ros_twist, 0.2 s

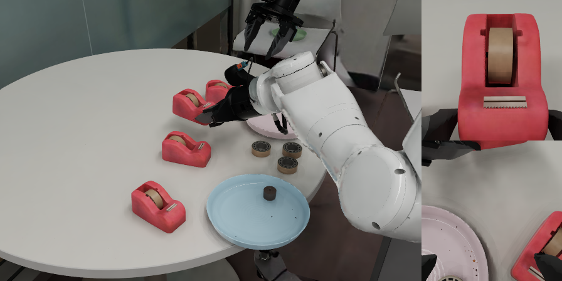R 393 -241 153, 29 49 -82, 86 -51 1, 58. L 467 -70 66, 81 -24 -53, -30 -95 -2, 50. Camera 192 712 562, 26 -78 -57, -95 -32 0

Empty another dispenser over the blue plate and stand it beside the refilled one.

right_twist: {linear: {x: -0.026, y: 0.050, z: -0.027}, angular: {x: 0.00, y: 0.00, z: 0.00}}
right_gripper: {position: 0.058}
left_twist: {linear: {x: -0.076, y: 0.116, z: 0.018}, angular: {x: 0.12, y: -0.08, z: -0.25}}
left_gripper: {position: 0.008}
